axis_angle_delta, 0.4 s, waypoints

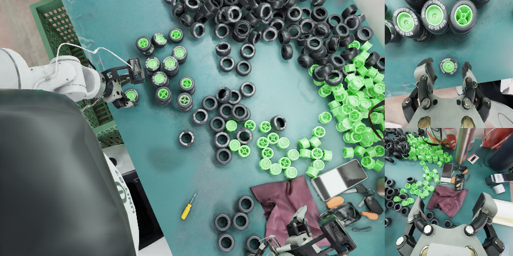R 463 -247 235, 81 11 -58, 15 -99 1, 120. L 185 312 41, 49 -9 -87, -17 -99 1, 64. Camera 227 -46 1029, 8 18 -98, 91 -43 0

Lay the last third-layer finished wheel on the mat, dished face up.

left position: 6.2 1.3 4.6; rotation: 0.57 -0.69 -0.44 0.5; gripper: 6.4
